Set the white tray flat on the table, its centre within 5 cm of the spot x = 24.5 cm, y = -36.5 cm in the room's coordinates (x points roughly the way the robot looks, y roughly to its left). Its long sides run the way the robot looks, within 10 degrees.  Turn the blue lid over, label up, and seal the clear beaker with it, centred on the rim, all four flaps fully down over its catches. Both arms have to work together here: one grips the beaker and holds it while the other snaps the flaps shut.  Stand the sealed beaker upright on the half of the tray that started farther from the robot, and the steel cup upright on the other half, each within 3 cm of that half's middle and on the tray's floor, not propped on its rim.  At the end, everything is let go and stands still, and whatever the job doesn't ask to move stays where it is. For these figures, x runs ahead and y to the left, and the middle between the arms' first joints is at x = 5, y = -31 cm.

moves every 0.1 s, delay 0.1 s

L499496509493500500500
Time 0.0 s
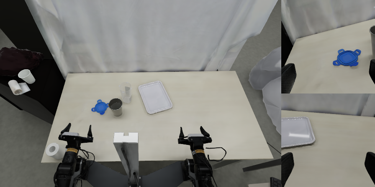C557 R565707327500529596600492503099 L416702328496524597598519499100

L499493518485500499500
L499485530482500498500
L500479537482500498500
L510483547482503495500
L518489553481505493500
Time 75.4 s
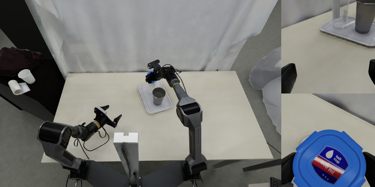C557 R516710418469581550585500552087 L457718358555536576581501441098

R500500500500500500513 L480507510484485504460
R501497498500500500509 L475511518477479504460
R502493496 L474513523474475502460
R503485492 L479514528473474500468
R505475490 L484514531472474498484
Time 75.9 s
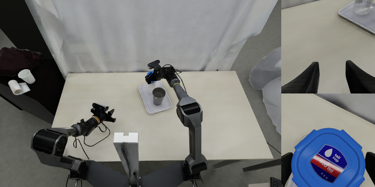C557 R517710418470581550586500552098 L449721364536555575592494461029

R510466486500501500500 L493516535472475495500
R514462484 L500521535471475494500
R523460485499503499500 L510525534471477492500
R529459486499505499500 L517526532471478490500
R535461490499507499500 L536525528470483485500
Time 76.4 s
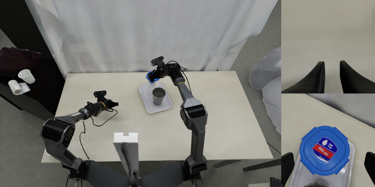C557 R522697413470581551586500551098 L447726380516579560598479501020

R537462492500508499500 L551524524470488481500
R530471494500507499500 L566520519471496478500
R522479495500505499500 L574516515473501475500
R511488496 L578509511477507474500
R505493496 L580503508480510473500
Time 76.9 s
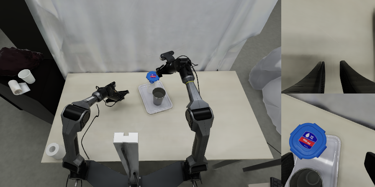C557 R533686412474581553590500543098 L468734391533589531587459526020

R503495497 L570498504485511476500
R502495497 L559495501489511479500
R502495497 L545494499493510483500
R502496498 L536494498495509486500
R502496498 L523496496497507491500
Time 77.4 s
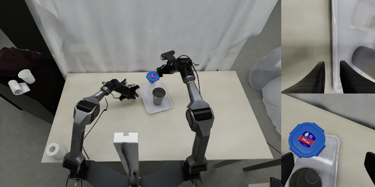C557 R534685411475581553590500543098 L490734395560579513575439527020

R501497499 L514498495498505495500
R500497500 L509499495498504498500
L507500496499503499500
L507500495499503499500
L506501495499503499500
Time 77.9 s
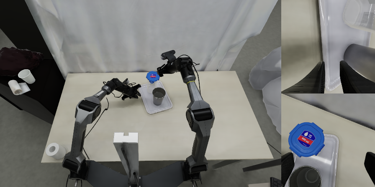C557 R534684411475581553591500542098 L493733396564576510572436526020

L506501496
L504501497
L502500499
hold
hold
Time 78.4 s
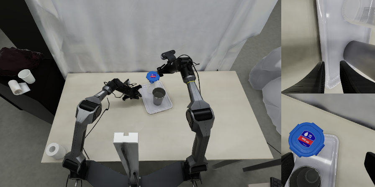C557 R534684411475581553591500542098 L495733394565576508572435524020

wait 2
L506511501501499498500
L511521503501499496500
L511522503501498496500
L509524502501498497500
L506521501501498497500
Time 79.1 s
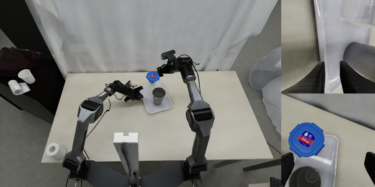C557 R534684411475581553591500542098 L498738395568573508569432524020

L505519501
L504518501
L503515501
L502512501
L503507503
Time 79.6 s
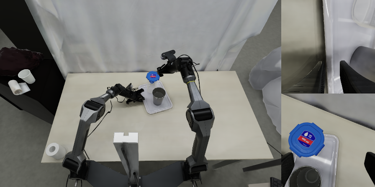C557 R534684411475581553591500542098 L500744395570571509568430524020

L505502505
L507501506
L507501505
L504502503
L502501502
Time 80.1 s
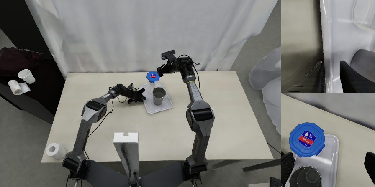C557 R534684411475581553591500542098 L503745396570571510567430524020

hold
hold
hold
hold
L500501501500499500480
L500501500500499500480
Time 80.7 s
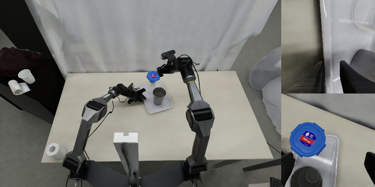C557 R534684411475581553591500542098 L503746396570571510568430524014

L501499501500499500492
L500498501500499500492
L500498501500499500492
L499498500
L499497500
L499496498
L498494497500500500492
L497494493500501500492
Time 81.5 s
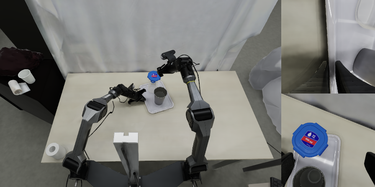C557 R534684411475581553591500542098 L504746396569571510568431524008

L496494490500502500492
L495495486500503499492
L495496482500504499492
L494497479500506499492
L494497477500506499493
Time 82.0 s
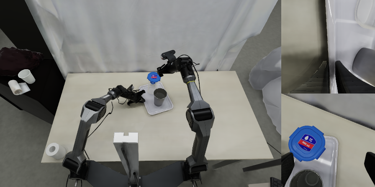C557 R534684411475581553591500542098 L502745392569571510568431524008

L493498475501507500493
L492498472501507500493
L491499469501508500493
L491499466501509500493
L491500463501510500493
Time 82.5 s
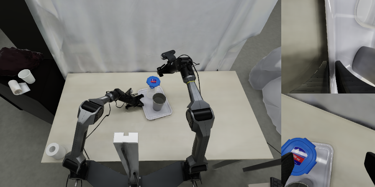C557 R534684411475581553591500542098 L500744383570571505569431521008

L490500461501510500493
L490500459501510499493
L491499457502511499493
L491499457502511499493
L492499457502512499493
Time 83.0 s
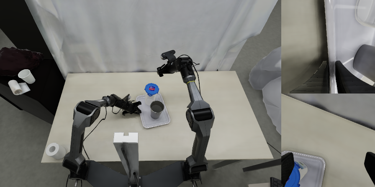C557 R534684411475581553591500542098 L495745369570572499571431516008

L492499457502512499493
L492499456502512499493
L492498455502512499492
L493498456502512499493
L494498457502512499492
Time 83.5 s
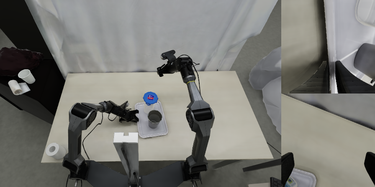C557 R534684411475581553591500542099 L491745353569572493572432510008

L494498459502512499492
L494498461502511498492
L494498463502511498492
L495498467502510498492
L496498470502510498492
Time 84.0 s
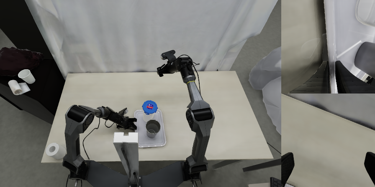C557 R534684411475581553591500542099 L489745340568572486573432504008

L496498474502509498492
L497499478502508498492
L498499483502507498492
L499500487502506498493
L500500490502506498493
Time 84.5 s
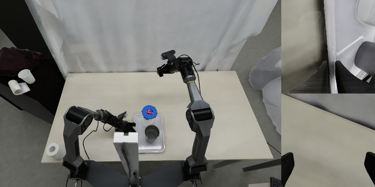C557 R534684411475581553591500542099 L487745333568572484573432501008

L500499491502506498493
L500499492502506499493
L500499492502506499493
L500499492502505499493
L500499493502505499493
L500499495502504499493
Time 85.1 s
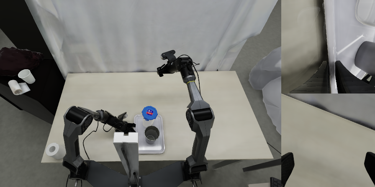C557 R534684411475581553591500542099 L487745332568572483573431499008

L500499497
hold
hold
hold
hold
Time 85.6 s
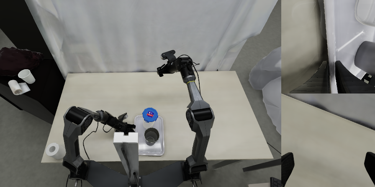C557 R534684411475581553591500542099 L488745331568571482572431496008

hold
L498498501500500500514
L497497501500500500508
L494492502
L491488504498497500500
L486483504497496502500
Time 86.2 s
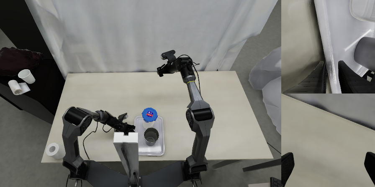C557 R534684411475581553591500542099 L487743330567572481572431490016

L482480504496495503500
L481479502495494505500
L482479501495494505500
L486484500495495505500
L490489501496495504500
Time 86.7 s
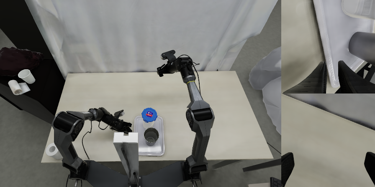C557 R534684411475581553591500542099 L481735331564575482574434489016

L494495502496495502500
L497497504496494501500
L499498505496494500500
L500499505496494500500
L500499505497495500500
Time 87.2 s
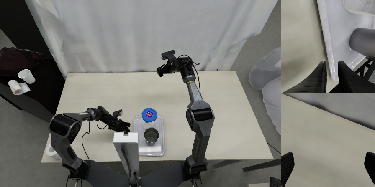C557 R534684411475581553591500542099 L479733330562576481576436490016

L500499505497495500500
L500499504498496500500
L501499504498497500500
L501499503
L501500502
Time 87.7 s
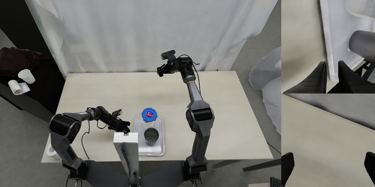C557 R534684411475581553591500542099 L478733331562576481577436494016

hold
hold
hold
L494485502503500501540
L487469505506500503540
L483458506509500504540
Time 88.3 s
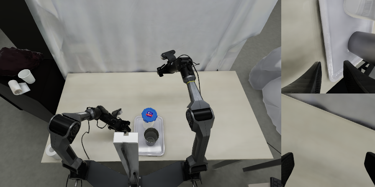C557 R534684411475581553591500542099 L478731332562576483577436494039

L482456506509501504540
L486467504507501504537
L489477503505501503520
L494487501503500502506
L496493501
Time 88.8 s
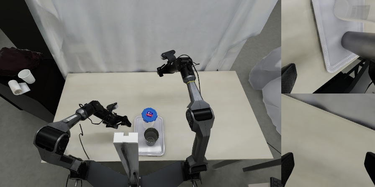C557 R534684411475581553591500542099 L473717334559580489579440488098

L498496501
L499497501
L499497501
L499497501
L499498501
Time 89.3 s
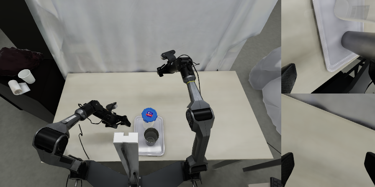C557 R534684411475581553591500542099 L472716334558580489580441488098

hold
hold
hold
hold
hold
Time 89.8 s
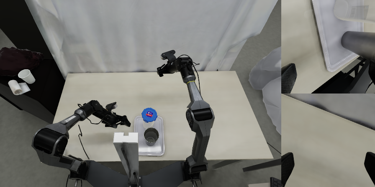C557 R534684411475581553591500542099 L472716334558581490580441488098

hold
hold
hold
hold
hold
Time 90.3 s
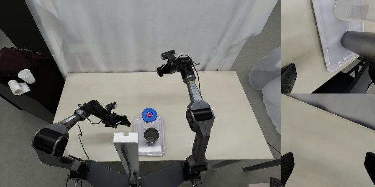C557 R534684411475581553591500542099 L472716334558581490580441488098

hold
hold
hold
hold
hold
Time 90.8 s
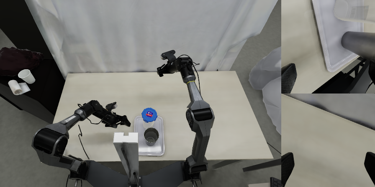C557 R534684411475581553591500542099 L472716334558581490580441488098

done
